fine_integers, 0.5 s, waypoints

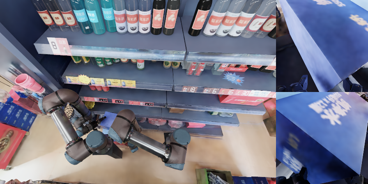R 255 183 -581, 90 44 -3, -25 55 80, 71. L 322 393 -580, 66 -64 -38, 4 54 -84, 70. Camera -196 -11 729, 55 1 -83, -2 -100 -2
25462,18260,-58108,3928,16594,10577,7130,32180,39339,-57962,-3961,21474,-11913,7048

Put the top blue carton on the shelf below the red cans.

24411,18995,-54897,3963,16460,10710,7028,30940,39227,-54951,-4101,21618,-12166,7028
